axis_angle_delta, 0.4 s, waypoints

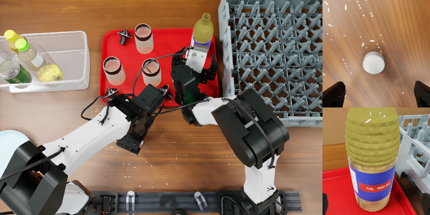R 459 -104 97, 93 -29 -24, -29 -96 3, 94. L 196 90 64, -1 0 -100, 91 -41 -1, 72. Camera 18 5 889, 31 1 -95, -1 -100 -2

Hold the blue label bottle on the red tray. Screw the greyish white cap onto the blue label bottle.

right position: 0.4 0.0 0.8; rotation: 0.21 -0.46 0.86 1.0; gripper: 9.4
left position: -0.1 -0.1 0.0; rotation: 0.02 0.98 0.18 0.5; gripper: 7.2
